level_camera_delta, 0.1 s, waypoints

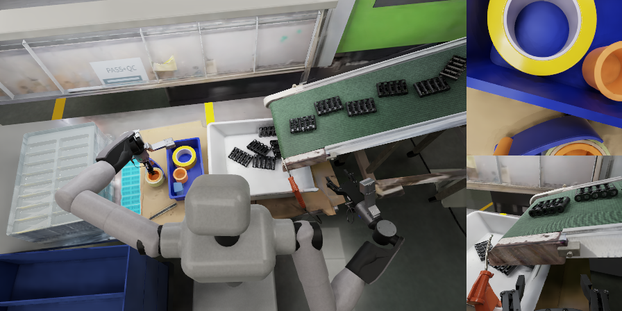R 390 1012 449, -37 24 90, 92 0 38, 70. L -417 1230 583, 1 100 0, 47 -1 -89, 21. Camera 1287, -2 88 48, 100 2 0

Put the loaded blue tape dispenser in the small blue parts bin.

L501447500501500500479
